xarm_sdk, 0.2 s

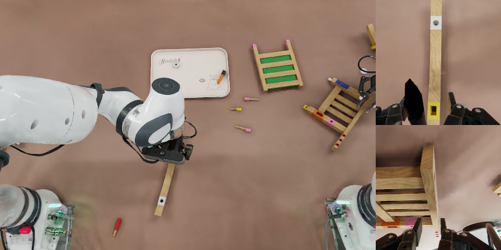R 334 -596 71, -58 41 -70, -66 -74 10, 28. L 158 82 62, -29 3 -96, 22 97 -4, 53. Camera -82 7 1034, 35 2 -94, -1 -100 -2
right.set_servo_cartesian([333.6, -595.9, 70.7, 171.8, 44.7, -47.3])
right.set_gripper_position(281)
left.set_servo_cartesian([158.4, 81.6, 62.2, -177.7, -16.9, 166.6])
left.set_gripper_position(528)

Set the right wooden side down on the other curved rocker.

right.set_servo_cartesian([333.6, -595.8, 70.7, 171.7, 44.8, -47.3])
right.set_gripper_position(283)
left.set_servo_cartesian([166.7, 83.5, 71.0, -179.4, -15.9, 166.7])
left.set_gripper_position(534)
